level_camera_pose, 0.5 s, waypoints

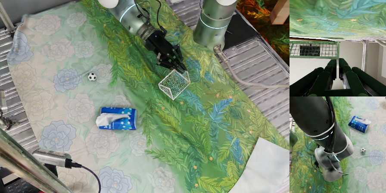R 180 912 598, 69 28 -67, 68 5 73, 3. Camera 1002, 3 89 46, 100 -3 0
R545728399569528433568505573003

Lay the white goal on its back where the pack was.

R546728401572526435567501574000
